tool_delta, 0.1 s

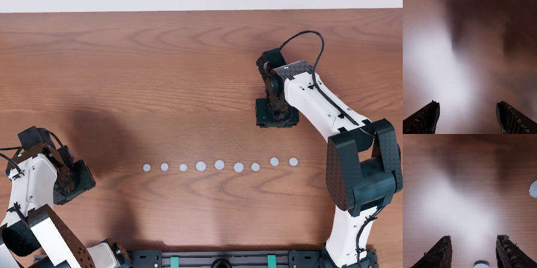R 156 853 328, -1 100 -2, 100 1 0, 37. L -337 850 157, 1 100 -1, 86 0 52, 38. Camera 906, -4 94 33, 100 4 0

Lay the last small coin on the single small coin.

R521557504498500484501 L500500500500500500501
